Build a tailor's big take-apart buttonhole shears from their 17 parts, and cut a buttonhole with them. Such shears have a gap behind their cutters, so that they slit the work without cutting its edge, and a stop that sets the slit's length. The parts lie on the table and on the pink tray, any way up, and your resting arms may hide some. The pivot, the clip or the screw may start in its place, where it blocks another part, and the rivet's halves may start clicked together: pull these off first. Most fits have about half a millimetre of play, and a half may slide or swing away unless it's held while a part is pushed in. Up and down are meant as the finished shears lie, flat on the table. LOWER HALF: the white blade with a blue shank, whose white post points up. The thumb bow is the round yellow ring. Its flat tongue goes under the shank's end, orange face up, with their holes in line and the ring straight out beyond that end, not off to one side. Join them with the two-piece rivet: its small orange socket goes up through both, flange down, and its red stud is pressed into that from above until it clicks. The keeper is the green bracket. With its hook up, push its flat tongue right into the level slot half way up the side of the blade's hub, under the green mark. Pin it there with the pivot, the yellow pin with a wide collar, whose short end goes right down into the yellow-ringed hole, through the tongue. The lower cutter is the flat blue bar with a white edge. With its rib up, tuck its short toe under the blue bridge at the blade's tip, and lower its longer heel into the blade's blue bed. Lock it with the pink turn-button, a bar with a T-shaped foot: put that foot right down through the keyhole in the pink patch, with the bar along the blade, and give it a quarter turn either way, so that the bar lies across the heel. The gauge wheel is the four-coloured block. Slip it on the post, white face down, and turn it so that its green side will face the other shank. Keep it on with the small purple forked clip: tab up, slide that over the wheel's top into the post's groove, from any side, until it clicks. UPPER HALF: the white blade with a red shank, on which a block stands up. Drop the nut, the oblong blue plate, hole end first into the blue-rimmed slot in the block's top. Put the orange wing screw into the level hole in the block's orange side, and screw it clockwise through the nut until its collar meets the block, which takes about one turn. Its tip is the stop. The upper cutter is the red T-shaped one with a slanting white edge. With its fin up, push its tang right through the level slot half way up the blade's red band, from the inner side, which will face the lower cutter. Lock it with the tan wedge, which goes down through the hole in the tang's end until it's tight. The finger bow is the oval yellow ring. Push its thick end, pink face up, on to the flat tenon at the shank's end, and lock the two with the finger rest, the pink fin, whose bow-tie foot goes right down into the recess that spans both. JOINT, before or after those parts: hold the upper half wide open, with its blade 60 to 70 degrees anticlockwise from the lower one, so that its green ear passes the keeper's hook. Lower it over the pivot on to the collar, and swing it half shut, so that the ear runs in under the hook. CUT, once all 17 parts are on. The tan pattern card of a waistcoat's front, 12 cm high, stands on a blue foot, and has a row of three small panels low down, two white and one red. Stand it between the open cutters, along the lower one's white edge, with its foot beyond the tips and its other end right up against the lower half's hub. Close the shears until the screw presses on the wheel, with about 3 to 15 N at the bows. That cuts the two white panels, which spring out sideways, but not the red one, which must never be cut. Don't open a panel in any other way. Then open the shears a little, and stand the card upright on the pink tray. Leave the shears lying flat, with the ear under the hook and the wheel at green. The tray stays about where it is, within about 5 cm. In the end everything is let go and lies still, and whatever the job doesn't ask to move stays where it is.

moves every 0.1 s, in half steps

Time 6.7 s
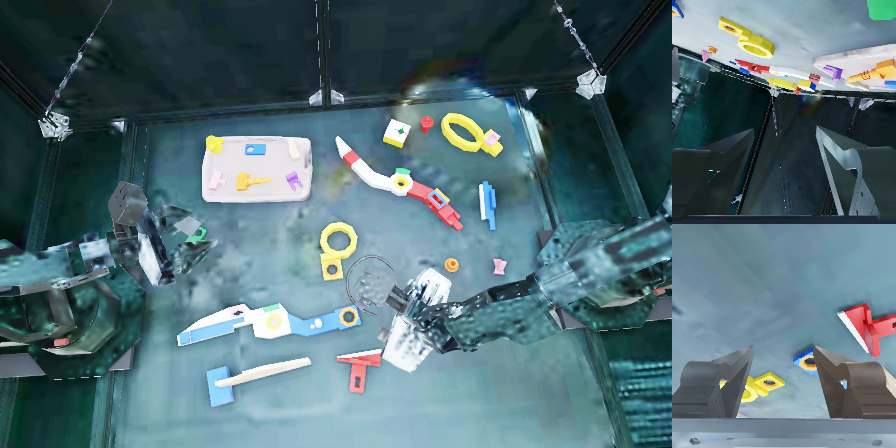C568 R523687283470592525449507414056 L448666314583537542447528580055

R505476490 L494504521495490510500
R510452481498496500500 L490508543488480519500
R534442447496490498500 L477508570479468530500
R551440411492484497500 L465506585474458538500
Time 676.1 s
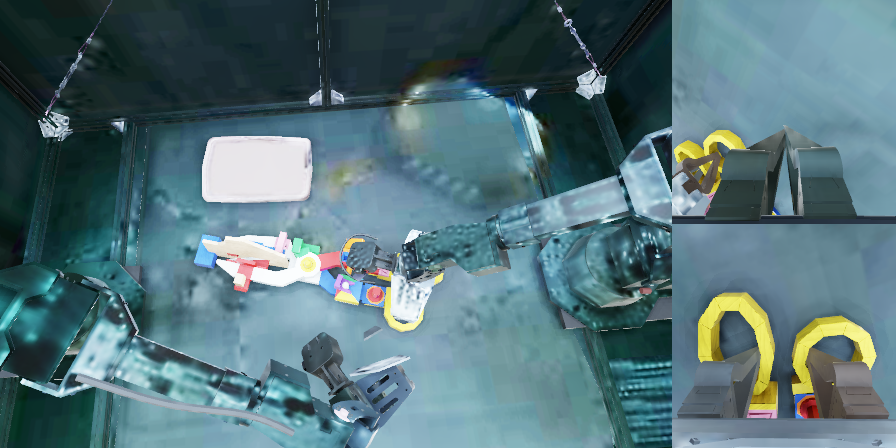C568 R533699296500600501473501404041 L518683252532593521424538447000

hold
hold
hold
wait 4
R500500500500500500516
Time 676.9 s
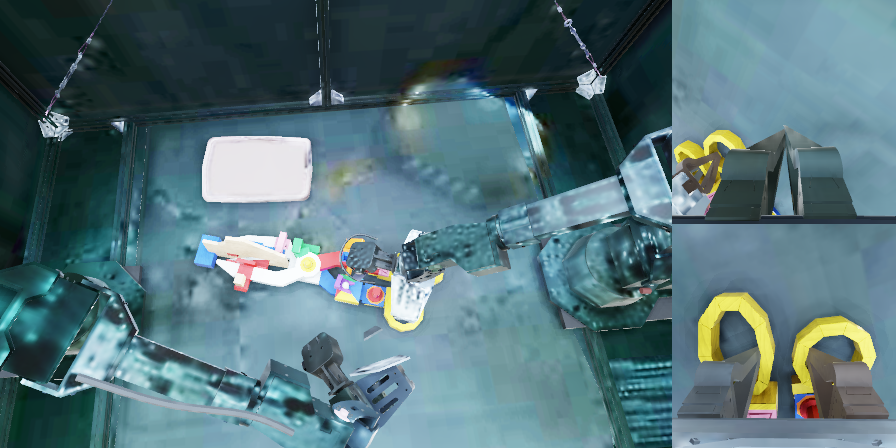C568 R533699296500600501473501404041 L518683252532593521424538447000

R498500500500500500516
R498500500500502500510
hold
R498480500
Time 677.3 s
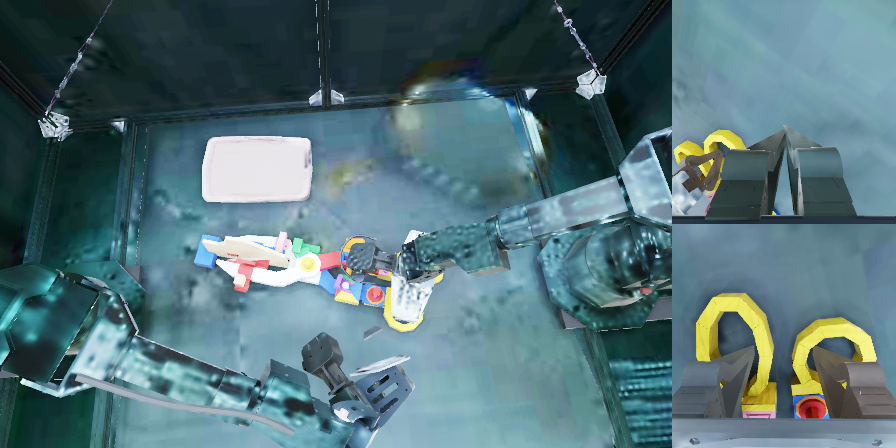C568 R533699296500600501474501403055 L518683252532593521424538447000

R496462502
R495446506
R491434511499500506500
R493450525499498508500
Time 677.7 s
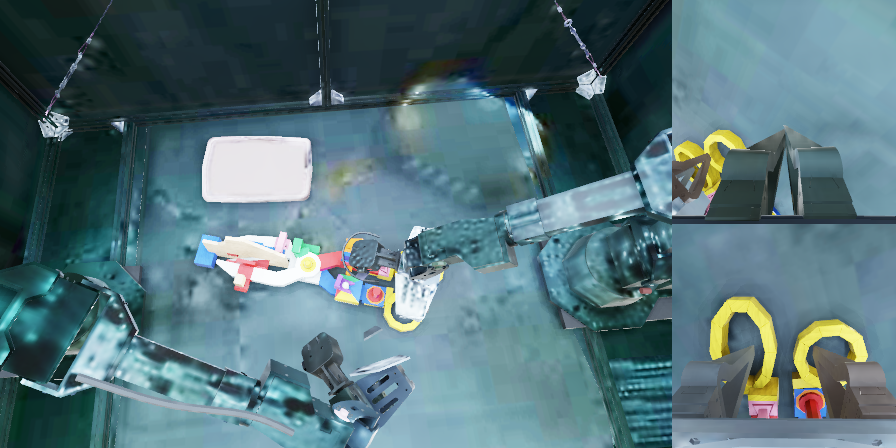C568 R535694296503600501475502403055 L518683252532593521424538447000

R498468536499498506500
R502480542
R506486539502502504500
R507488531
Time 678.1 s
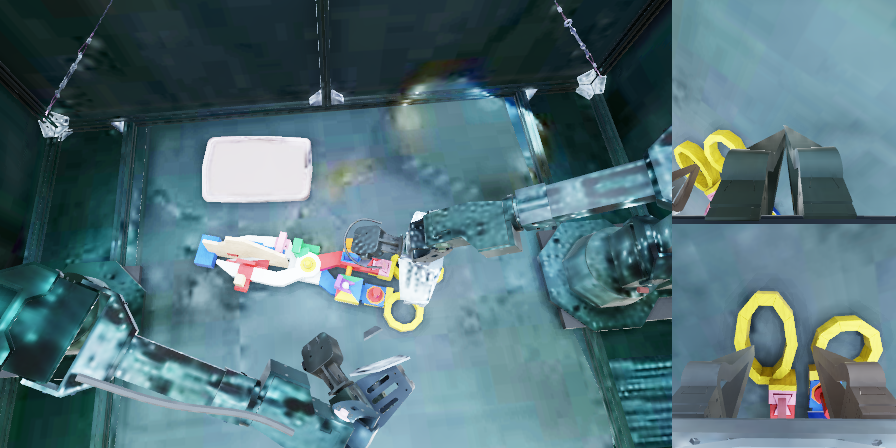C568 R536691302501600501478501402055 L518683252532593521424538447000

R506494523500500502500
R502498520
R502502518
R502504518
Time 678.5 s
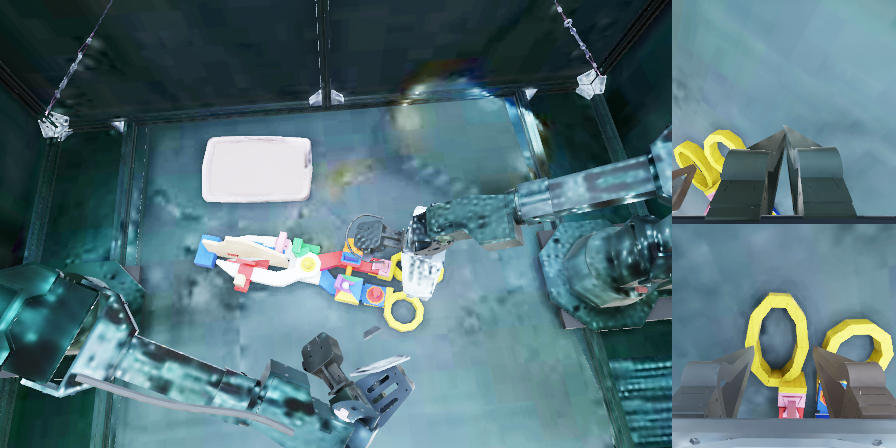C568 R537692305501600501480501402055 L518683252532593521424538447000

R502506516
R501504514502502502500
R501502510
R499500508
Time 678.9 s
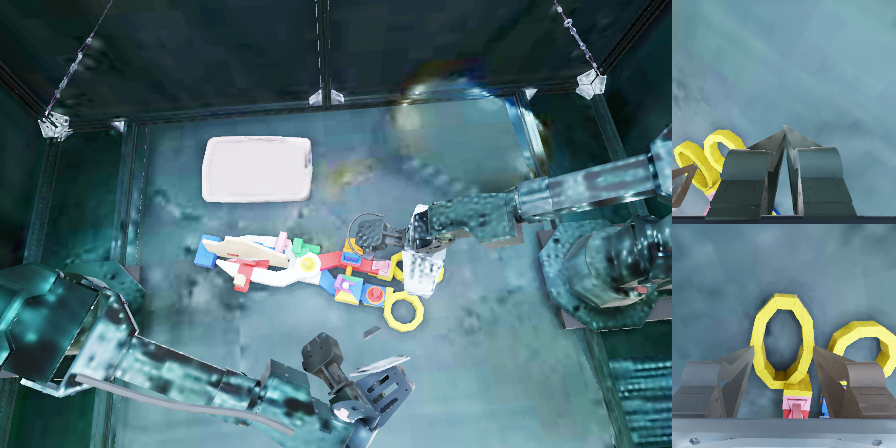C568 R537693306500600501481501402055 L518683252532593521424538447000

R499500506500504500460
R499498506500504500460
R499498506500504500460
R499498506500504500478
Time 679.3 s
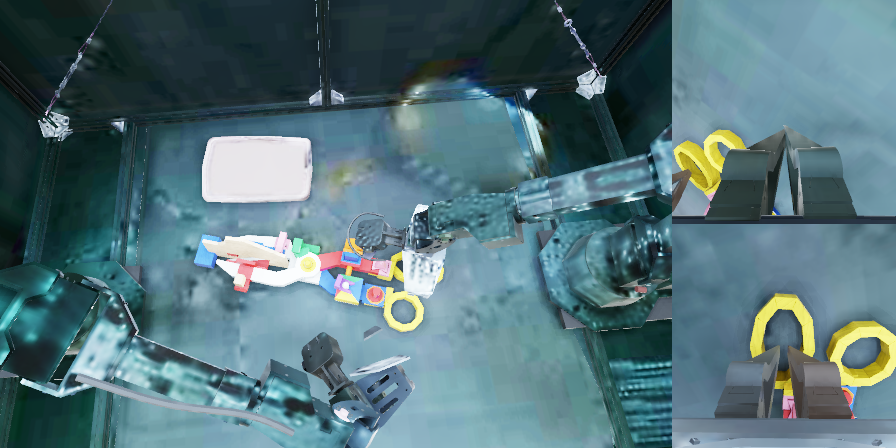C568 R537693306500600501481501402004 L518683252532593521424538447000

R499498506500504500493
R499500506
R499500506
R499498506
R499498506
R499498506
R499498506
R499498506
R499498506
R499498506
R499498506
R499498506
R499498506
R499498506
R499498506
R499498506
R499500506
R499498506
R500500504
R498498504
R500500504
R500500504
R500500504
R500498504
R500510504
R497522506
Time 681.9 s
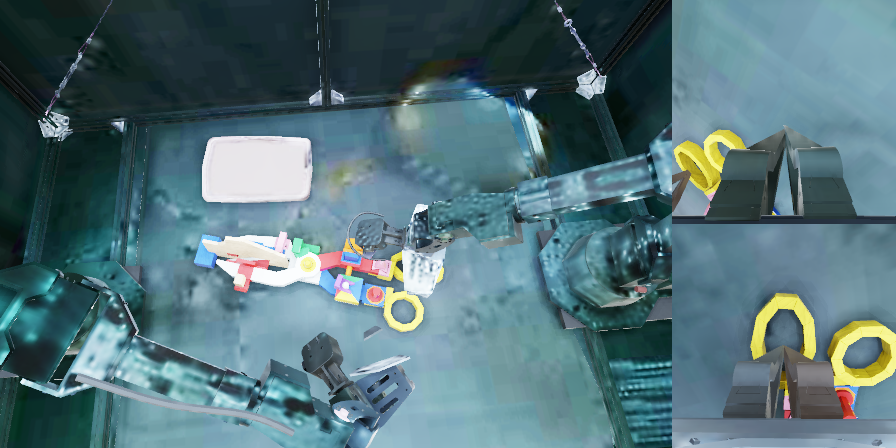C568 R537694306500600501480501402000 L518683252532593521424538447000

R499532506
R499534506
R500522518500494500500
R499512532500486500500
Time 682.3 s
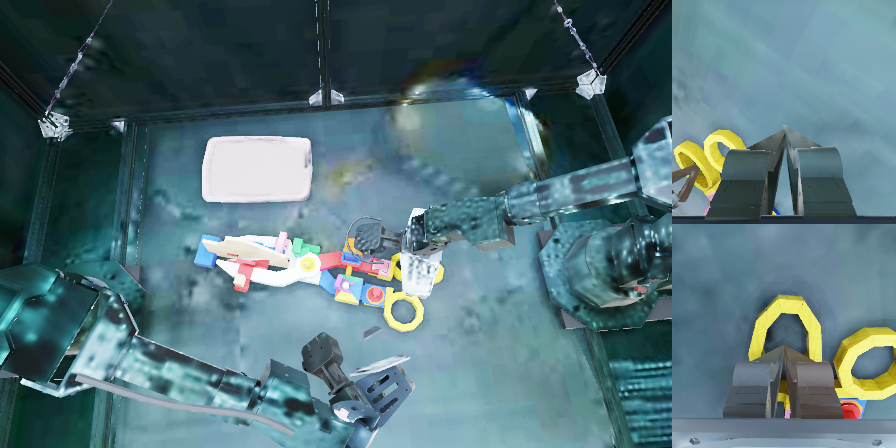C568 R537698307500600501483501402000 L518683252532593521424538447000

R496504544500482500500
R497502550502482500500
R494498536502490500500
R491496533502492502500
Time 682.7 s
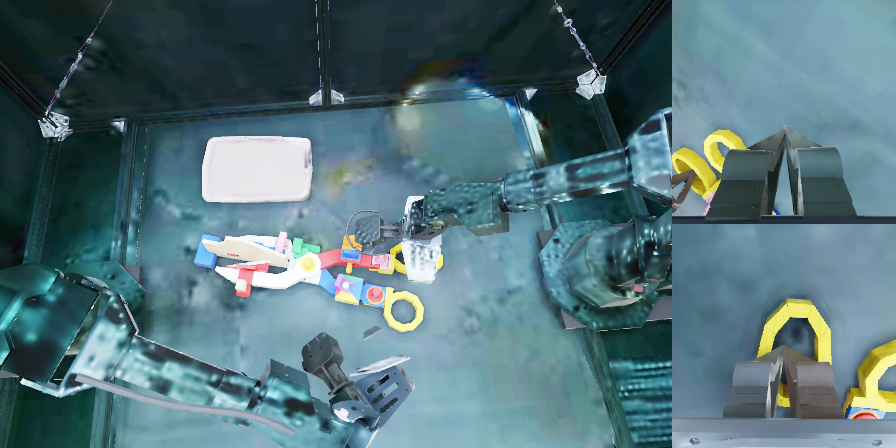C568 R537699313500600501495501400000 L518683252532593521424538447000

R487496531500488502500
R485496533500488502500
R487496529500494502500
R487494525502496502500
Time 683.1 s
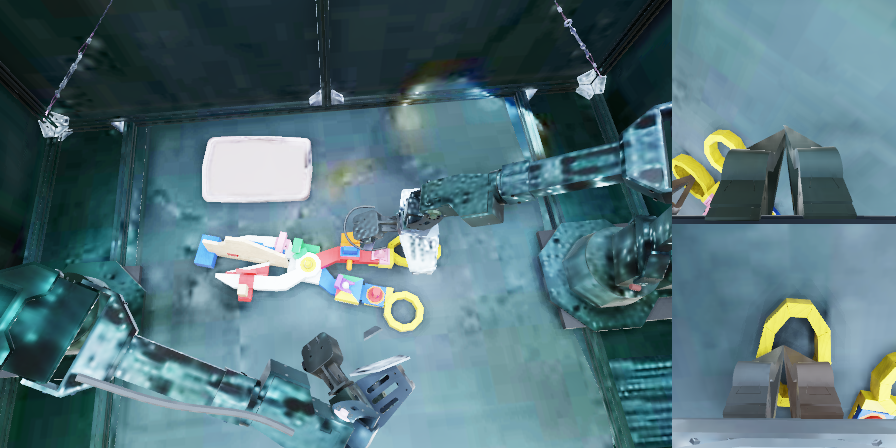C568 R536699317500600501504501400000 L518683252532593521424538447000

R488494523502496502500
R485494525502494502500
R487496525500494502500
R488496521
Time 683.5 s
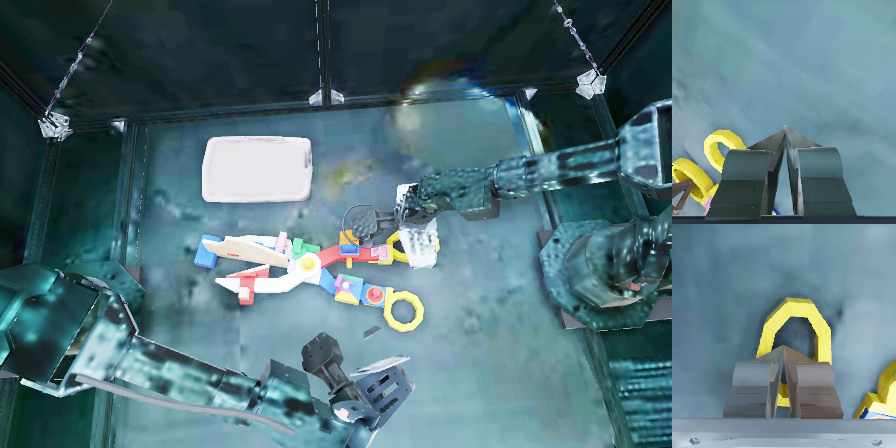C568 R536699320500600501510501400000 L518683252532593521424538447000

R490494517
R491494511
R491494507
R491496507
R491496507
R491496507
R491494507
R491494507
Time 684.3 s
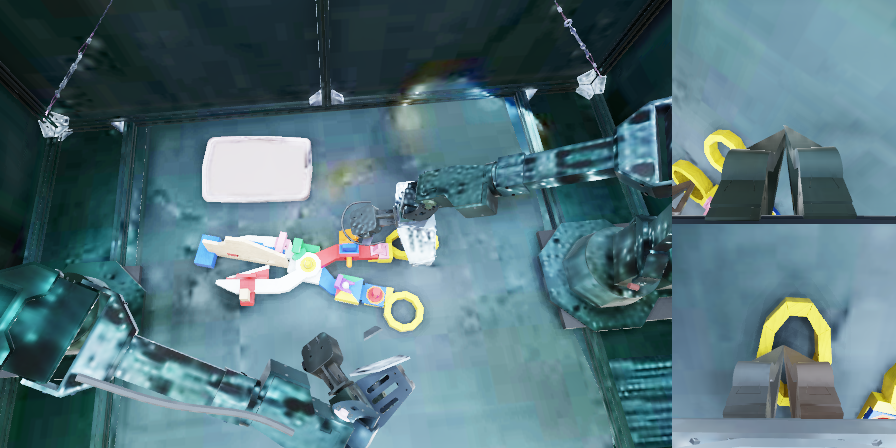C568 R535699321500600501510501400000 L518683252532593521424538447000

R493496505
R493496505
R493496505
R493496505
R495496506
R493496505
R496496504
R496498502
R496498502
R496498502
R498498502
R498498502
R498498502
R498498502
R498498502
R498498502
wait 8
R498490496 L475496509498496502528
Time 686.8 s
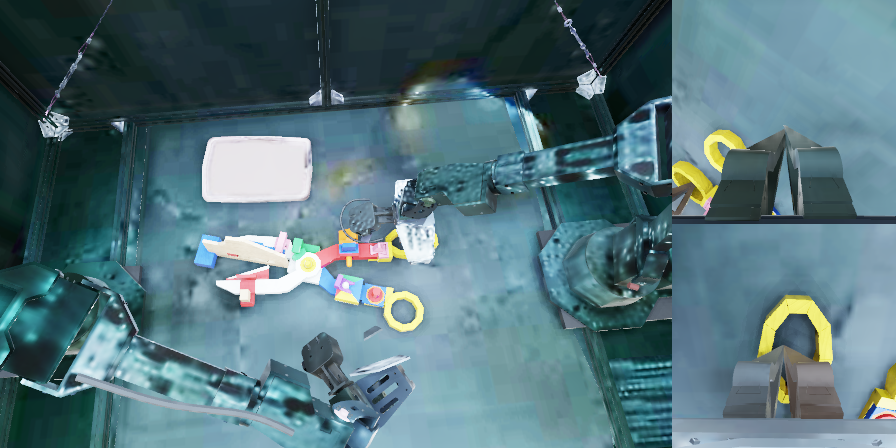C568 R535699322500600501509501400000 L517682252531593521424538447004

R499482494 L448492515496494504528
R499468494 L411488529493490505520
R496458496 L385486538491488507500
R496466496 L372486549489484509500
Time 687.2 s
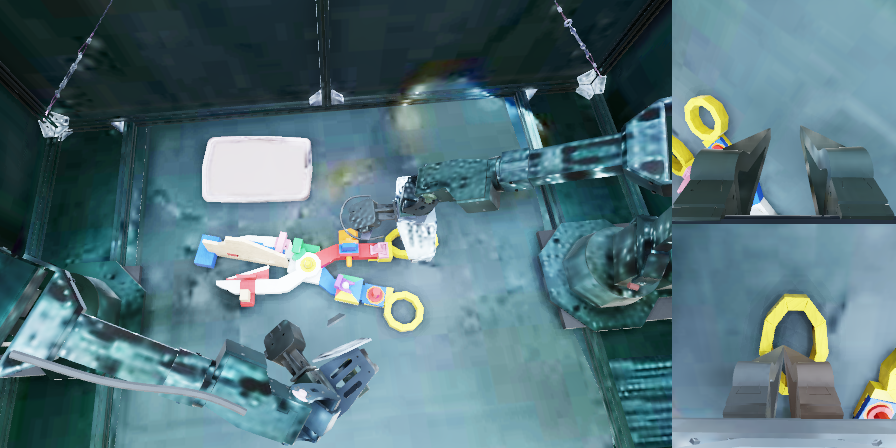C568 R535695321501600501508501400000 L505679256529594519426534442027

R496480498 L368490555487482511500
R496488498 L365492561487480511500
R496490498 L367494561485480509500
R496492498 L367496565485478509500
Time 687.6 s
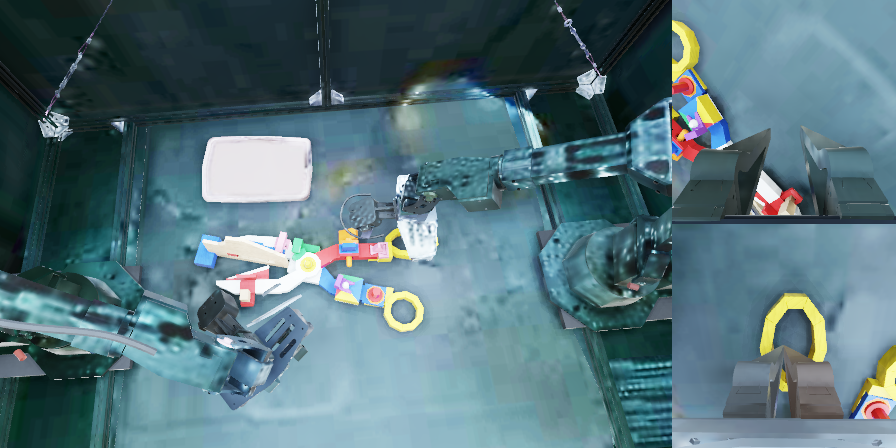C568 R535694321501600501508501400000 L480673267524596513433526430027

R496492498 L370498567483478508500
R496492498 L372500573483478508500
R496492498 L375502578481476508500
R496492498 L383504580479472506500
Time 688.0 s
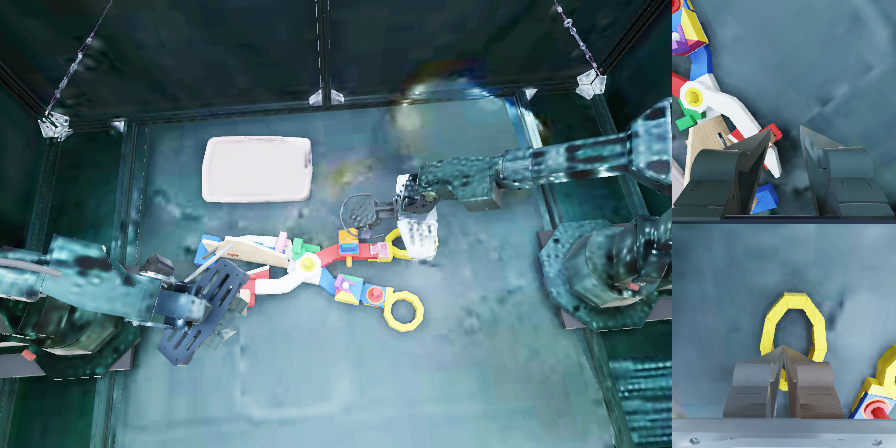C568 R535694321500600501508501400000 L460669281523597505444518419027

R496492498 L389506585479470506500
R498496498 L409508581479470504500
L424512577480472502500
L444518571480472500500
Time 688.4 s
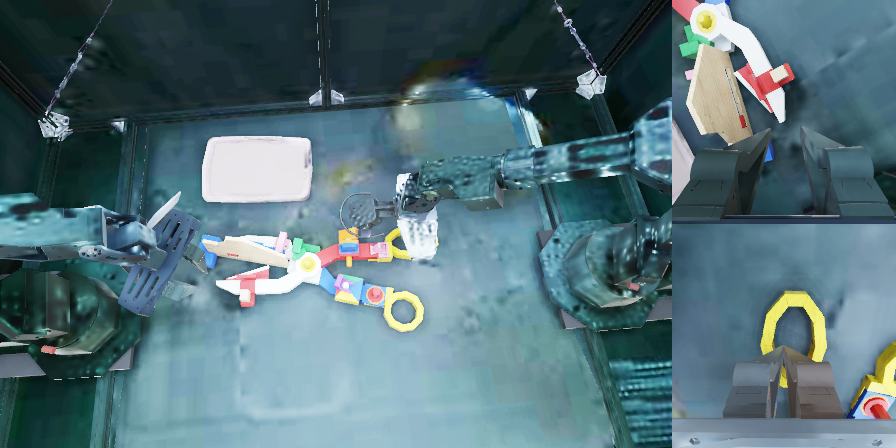C568 R535693322500600501508501400000 L446667295525597500456511411027

L459520570478470500500
L488530577478466496500
L509540585477462492500
L518558562481472494500
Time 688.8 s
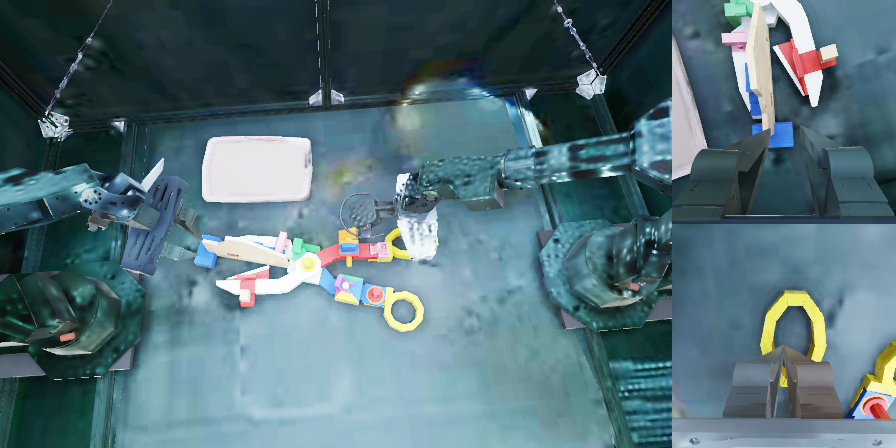C568 R535693321499600501508501400000 L442670312533594496477503403027

L520564536486482497500
L515550510490494501500
L504536498491498505500
L499526494493500505500
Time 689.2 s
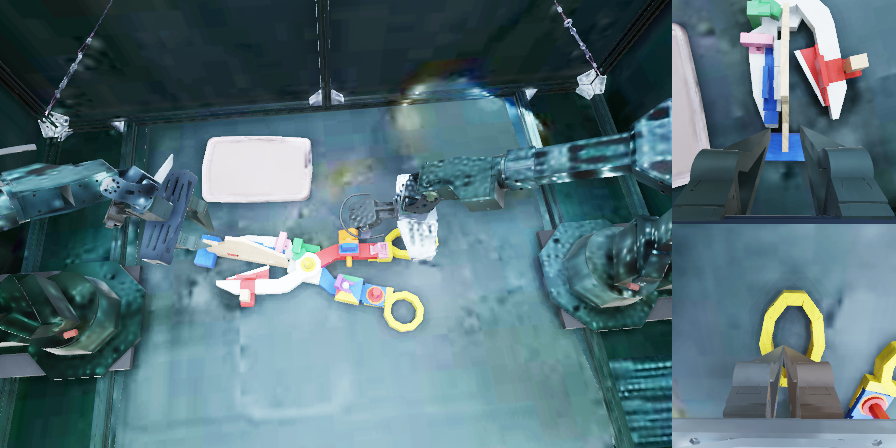C568 R535693321499600501508501400000 L445674315536593495482502402027

L497522494493498505500
L495524491493500507500
L495522491493500507500
L495524491491500507500
L497522492491500505500
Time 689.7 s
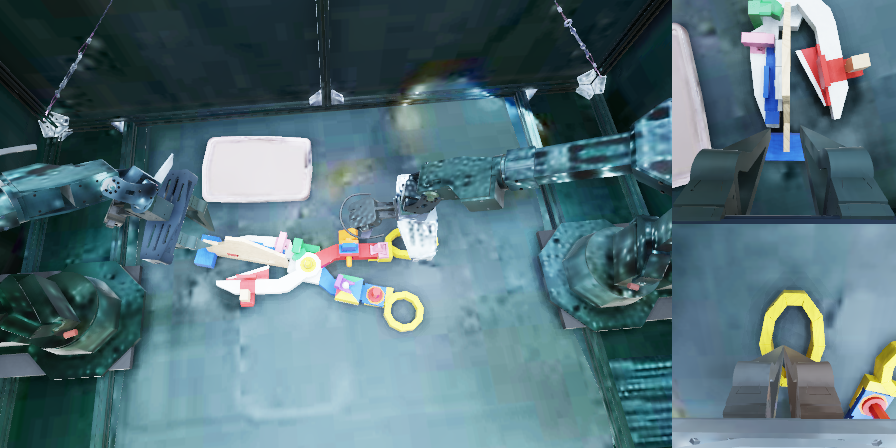C568 R535693321499600501508501400000 L445675316536593496482502402027

L497522492491500505500
L497522492493500505500
L495522491493500507500
L495522491493500507500
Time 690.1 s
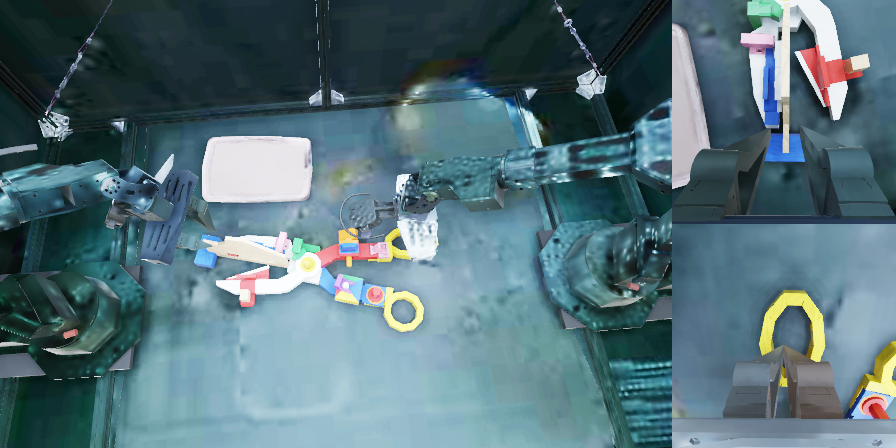C568 R535693321499600501508501400000 L445675315536593496482502402027

L495522491493500505500
L511508493493500505500
L525498494493500505500
L525514494493500505500
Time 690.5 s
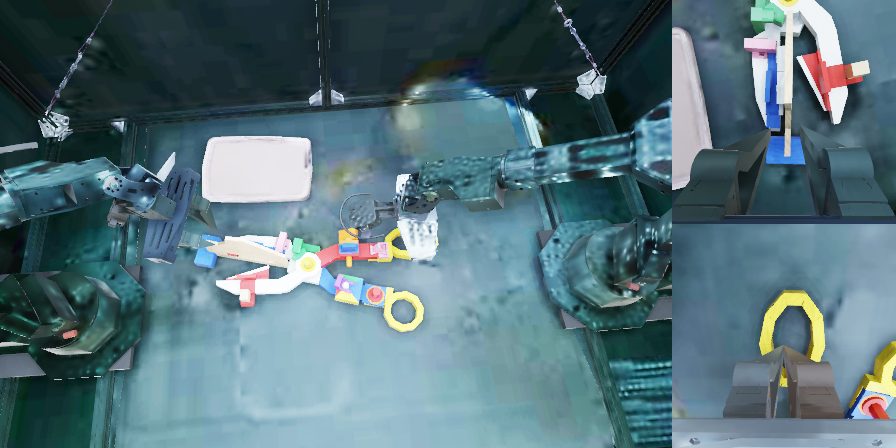C568 R535693321499600501508501400000 L447673316536593495483502402027

L515538491493502505500
L507540495493500505500
L501542492493500505500
L497546490493502507500
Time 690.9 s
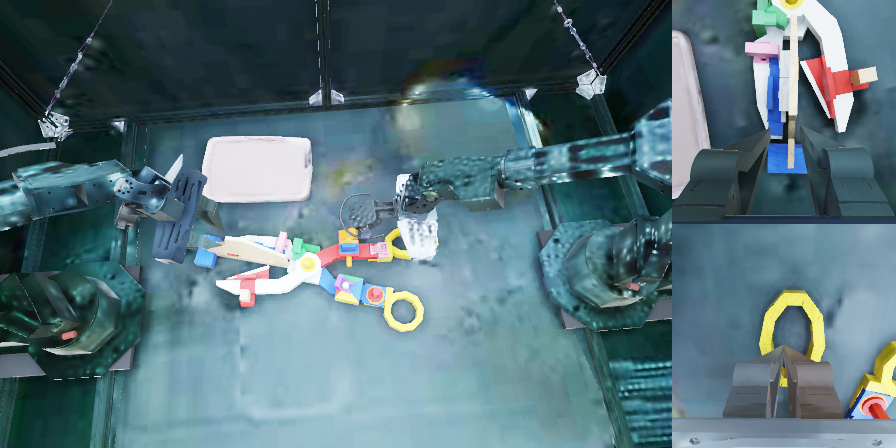C568 R535693321499600501508501400000 L449676316536593496483502401027

L495546487493502507500
L495544487493502505500
L495542489493502505500
L495540487493502507500
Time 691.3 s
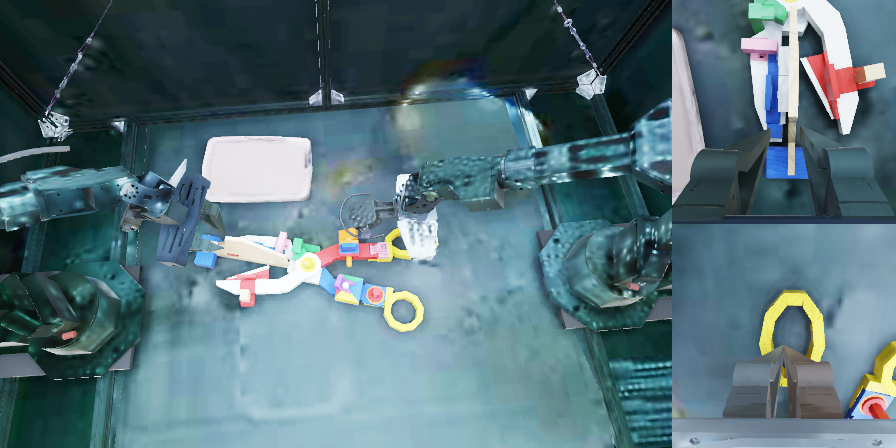C568 R535693321499600501508501400000 L449680316536593496483502402027

L495540489493500507500
L495536489493500507500
L495530487493502505500
L493528485493502505500
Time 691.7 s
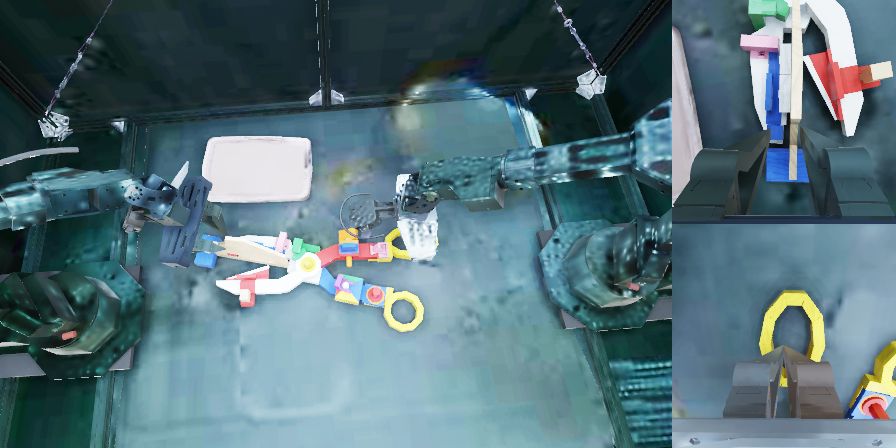C568 R535693321499600501508501400000 L449682316536593496483502401027

L493526487493502507500
L493524487493502507500
L493522487493502507500
L495522487493500505500
L495522487493500507500
L495522487493502507500
L495522487493502507500
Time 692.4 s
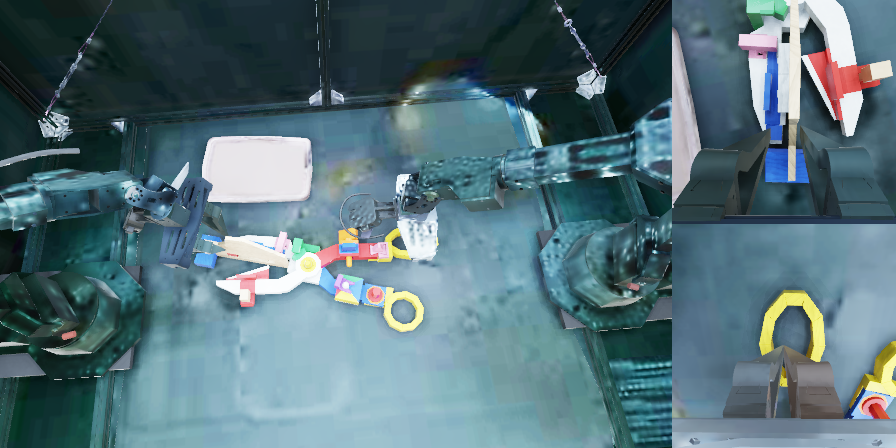C568 R535693321499600501508501400000 L449682316536593496483502401027

L495522489493500505500
L495522489493500505500
L493522489493500505500
L493522489493502507500
L495520489493502507500
L493522489493502507500
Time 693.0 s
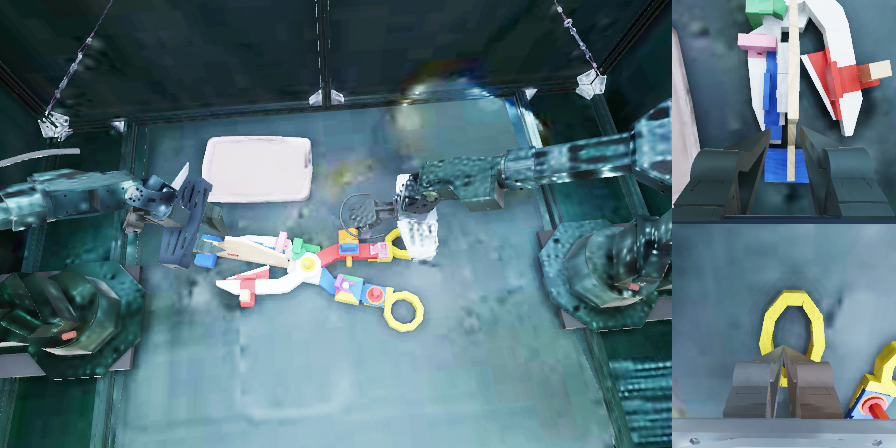C568 R535693321499600501508501400000 L449682316536593495483502402027

L495522489493500505500
L497520490493500505500
L495520489493502505500
L495520491493500505500
L495520491493500505500
L495520489493500505500
L495522489493502507500
L493528487493502509500
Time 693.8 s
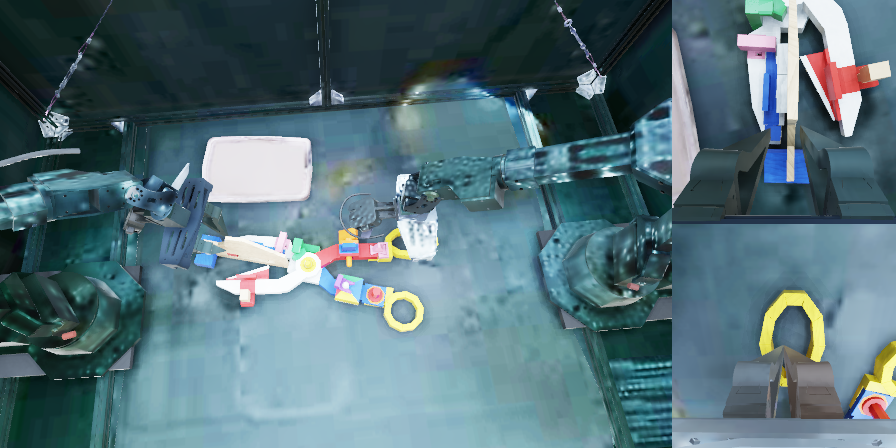C568 R535693321499600501508501400000 L449682316536593495483502402027

L492532483491502509500
L492534483489502509500
L492530483491500509500
L491526485493500509500
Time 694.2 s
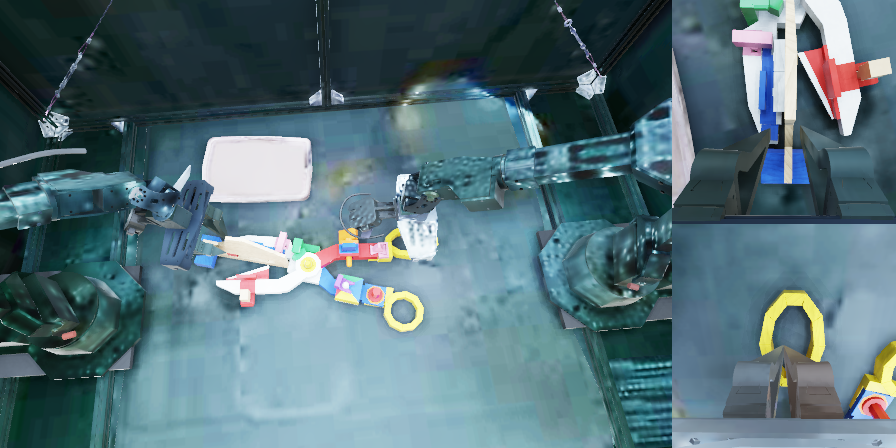C568 R535693321499600501508501400000 L449684315534594494482500402027

L495516491495500506500
L496508496498500502500
L498508496
L497512494
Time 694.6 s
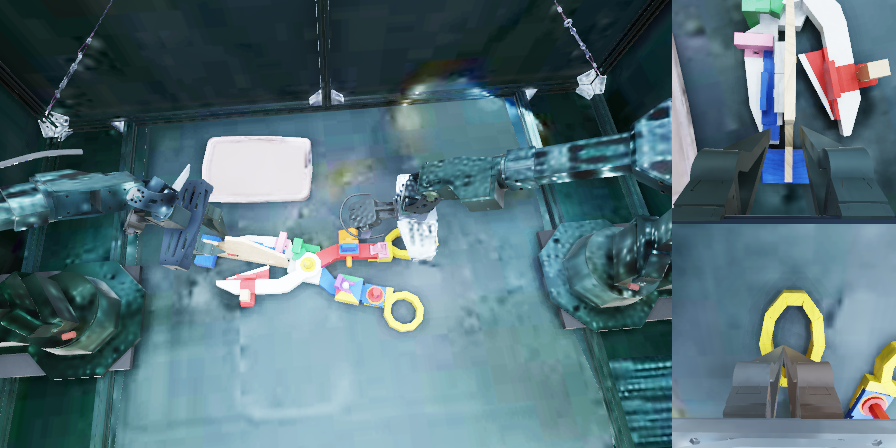C568 R535693321499600501508501400000 L449683315535594495482501402027

L495516493493500505500
L495516493493500505500
L497516494496500504500
L497516494496500504500
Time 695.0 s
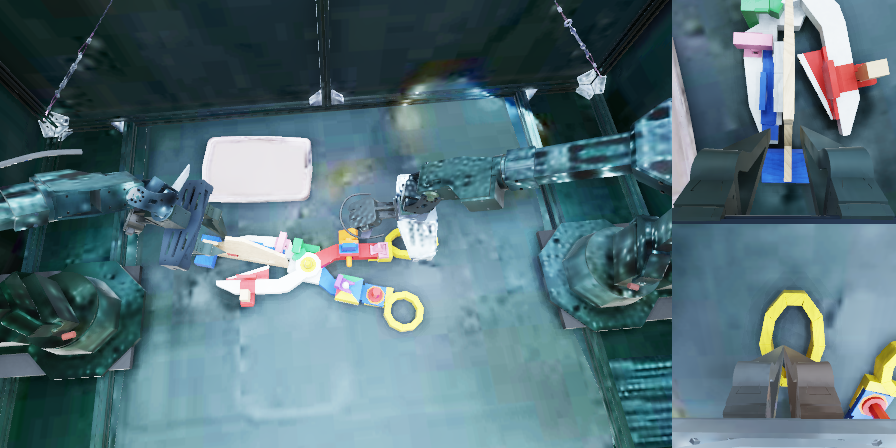C568 R535693321499600501508501400000 L449683315535593495482501402027

L496516496496500504500
L495518493495500506500
L495518493495500506500
L495518493493500505500
L497518494493500505500
L497518494493498505500
L495518493495500506500
L496516496496500504500
L497516494493500505500
L493522489493500507500
L491528489491498509500
L493528489491500507500
L493526487491500507500
L493524489491500507500
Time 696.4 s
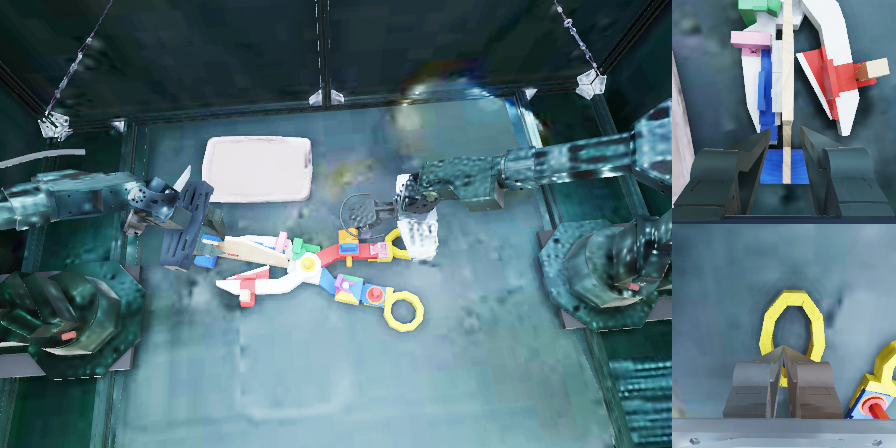C568 R535693321499600501508501400000 L449684315534594494482500402027

L495518493495500506500
L496510498498500504500
L496510498
L496512496
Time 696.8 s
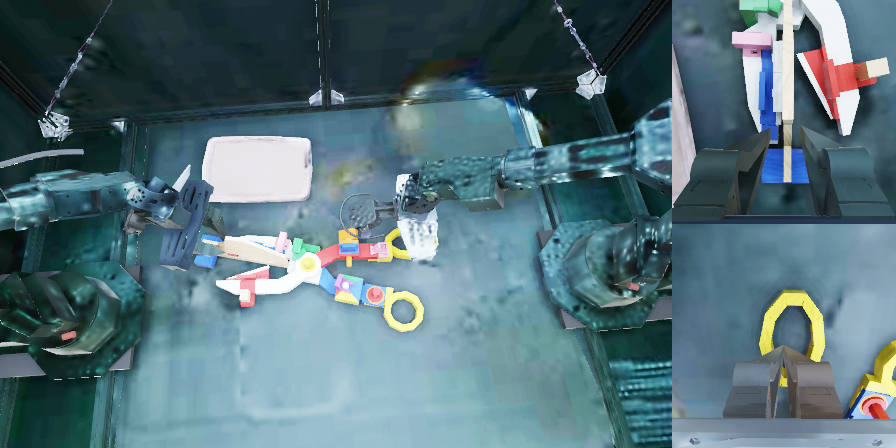C568 R535693321499600501508501400000 L449683315535594494482501402027

L496514496
L496516496496498504500
L496516496496498504500
L496514496496500504500
L495516493493500505500
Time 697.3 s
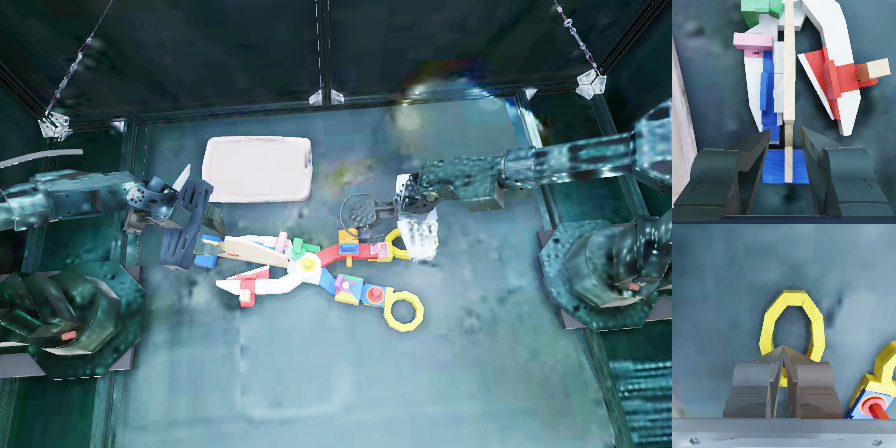C568 R535693321499600501508501400000 L449683315535594495482501402027

L497516494495500506500
L497516494496498504500
L496516496496498504500
L497516494493500505500
L495516493493500505500
L497516494493498505500
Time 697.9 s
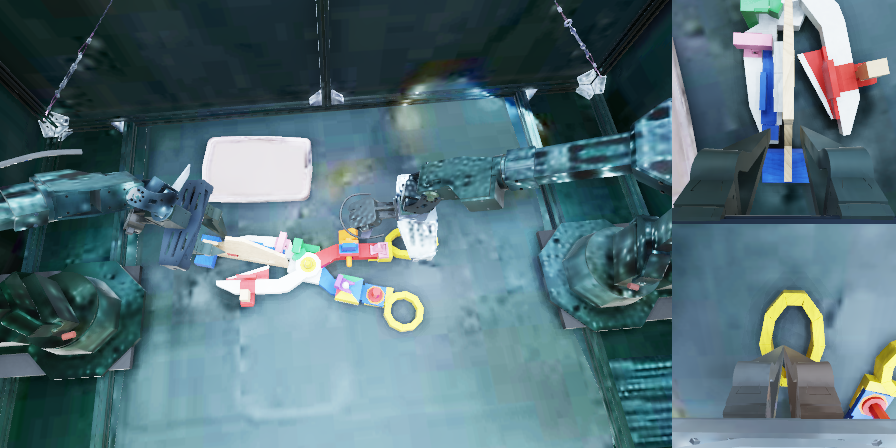C568 R535693321499600501508501400000 L449683315535594495482501402027

L497516494496498504500
L497516494496498504500
L495522491493500505500
L491528489493500505500
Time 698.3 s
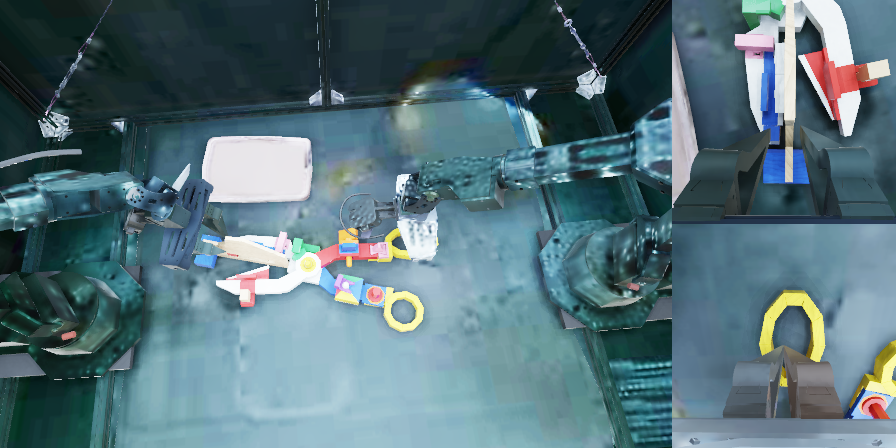C568 R535693321499600501508501400000 L449683315536593495482502402027

L489534487493500505500
L489532487493500505500
L489528489493500507500
L491524489493498507500
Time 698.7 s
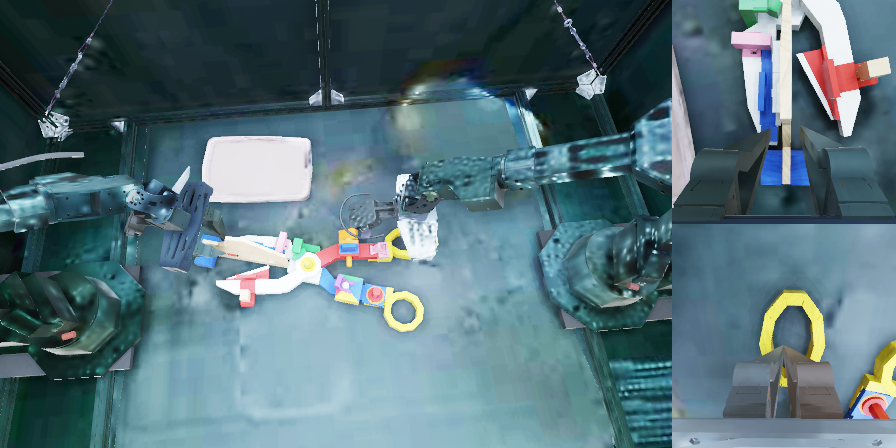C568 R535693321499600501508501400000 L449684315536593495482502402027

L491524489493500507500
L493524489493500507500
L493524489493500507500
L493522489493500505500
L493522489493500505500
L491522489493500507500
L491522489493500507500
L493522489493500505500
L493520489493500505500
L493522489493500505500
L491522489493500507500
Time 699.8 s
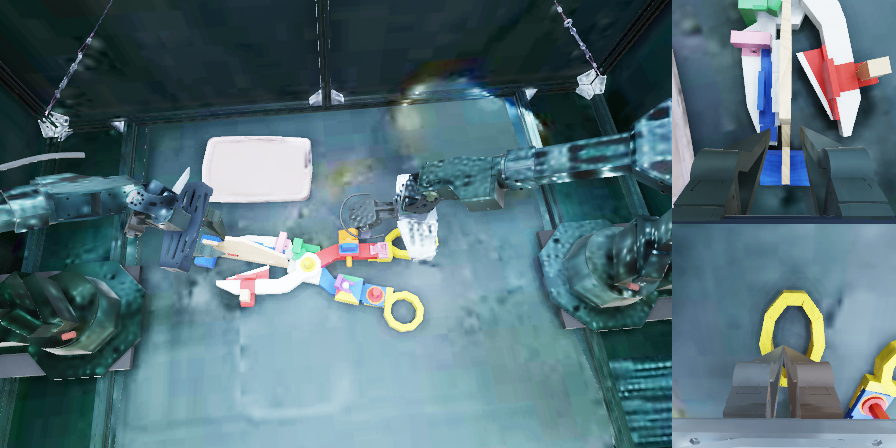C568 R535693321499600501508501400000 L449684315536593495482502402027

L491522489493500507500
L491522489493500507500
L493522489493500505472
L491522489493500507472
L491522489493500507486
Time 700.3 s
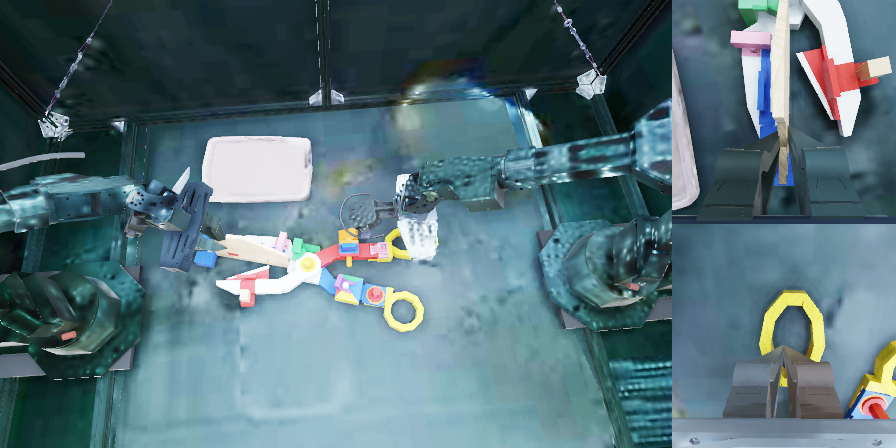C568 R535693321499600501508501400000 L449684315536593495482502402006

L493520491493500505495
L491522489493500507495
L493520491493500507495
L491522489493500507495
L493522491493500505495
L493520491495500506495
L493520491493500507495
L493522489493500507495
L493520491495500506495
L493520491493500505495
L493522489493500507495
L493522489493500507495
L493520491493500505495
L493520491493500505495
L493520491493498507495
L493522491493498507495
L491522491493500507495
L493520491495500506495
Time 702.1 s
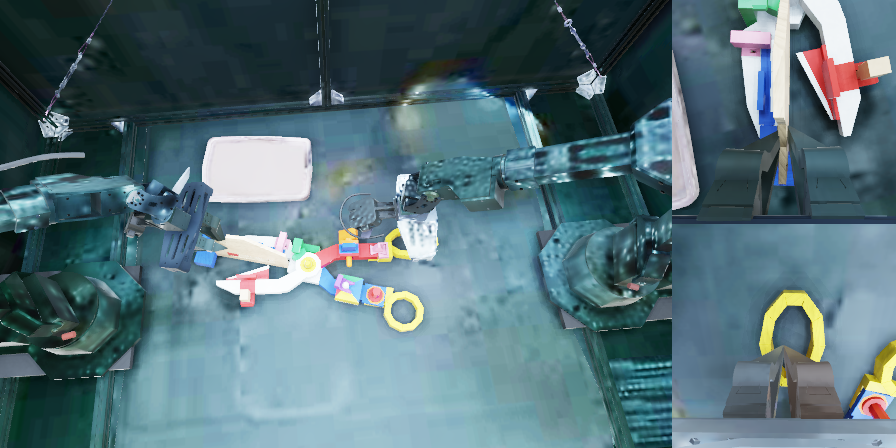C568 R535693321499600501508501400000 L449684315536593495482502402006

L493494491495500506495
L495466491495500506495
L498424500496500504495
L499396508
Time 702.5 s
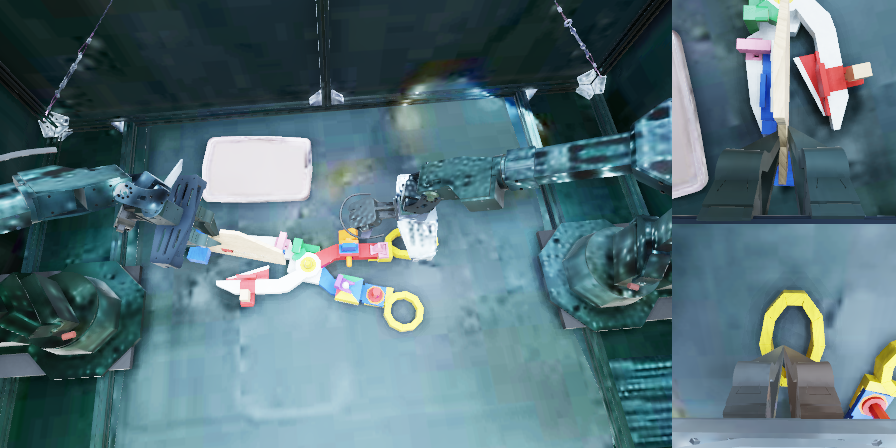C568 R535693321499600501508501400000 L448674315535593495482501402006

L502418557496494504495
L505454603494486503495
L508490638494482501495
L511506646494482501495
